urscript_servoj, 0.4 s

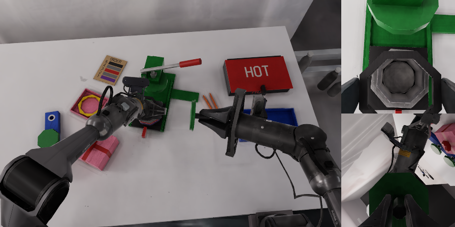R joints 7 64 -39 86 60 22, 249 -98 290, 44 87 -24, -63 11 -77, 12. L joints -38 105 -70 13 30 -34, 381 57 98, 46 -17 -87, -24 -97 7, 81. Camera -3 0 860, 42 -3 -91, -7 -100 0
servoj([0.1139, 1.1215, -0.6781, 1.4947, 1.0512, 0.3801]) # right
rq_move(226) # right
servoj([-0.6710, 1.8249, -1.2146, 0.2208, 0.5200, -0.5917]) # left
rq_move(57) # left

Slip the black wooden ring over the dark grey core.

rq_move(255) # right
servoj([-0.6860, 1.8652, -1.2005, 0.3164, 0.4483, -0.6376]) # left
rq_move(85) # left
